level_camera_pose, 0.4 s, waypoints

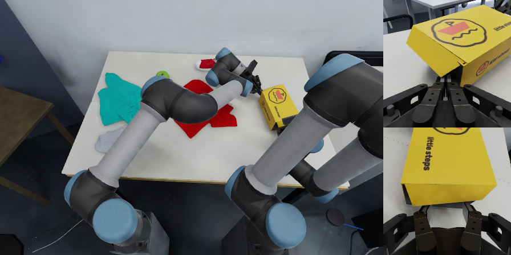R 452 902 576, 12 73 67, 95 -29 15, 48. L 363 903 796, 74 53 -41, -49 0 -87, 1. Camera 953, 0 84 54, 100 0 0
R613725394512573567595471515048 L591726449574553459451500413001

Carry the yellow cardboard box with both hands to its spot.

R613727394511572568595472515048 L592728448575552459452500412000
